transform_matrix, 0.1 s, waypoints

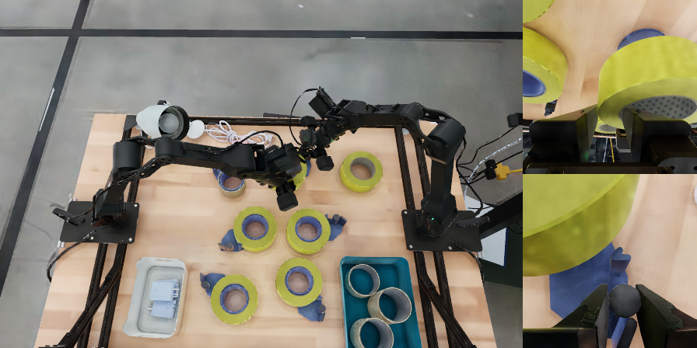R 223 -96 42, -17 55 -82, 95 30 0, 19. L 102 -56 100, 17 -54 -82, 96 29 0, 26. Camera -305 20 1040, 42 1 -91, 2 -100 0
right matrix: -0.245 0.955 -0.170 0.223 0.782 0.298 0.547 -0.096 0.573 0.001 -0.820 0.042; gripper: 0.019
left matrix: -0.236 0.958 0.166 0.102 0.788 0.288 -0.544 -0.056 -0.569 0.002 -0.823 0.100; gripper: 0.026

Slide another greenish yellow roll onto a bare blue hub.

right matrix: -0.242 0.955 -0.171 0.222 0.784 0.296 0.545 -0.096 0.571 -0.002 -0.821 0.042; gripper: 0.000
left matrix: -0.245 0.955 0.165 0.103 0.785 0.295 -0.544 -0.056 -0.569 -0.004 -0.823 0.079; gripper: 0.000
